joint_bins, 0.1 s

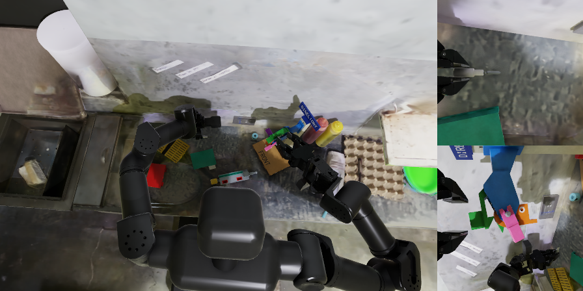R joints 28 -67 -32 -146 87 -35 15, 412 -197 398, 78 54 -31, -52 84 14, 42. L joints -77 22 -114 -62 42 35 -43, 536 149 37, 1 -15 -99, -99 -14 1, 12. Camera 37 29 1284, 34 2 -94, 8 -100 1

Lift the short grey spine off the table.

128 128 128 128 128 128 128 101 121 132 128 118 130 134 126 0
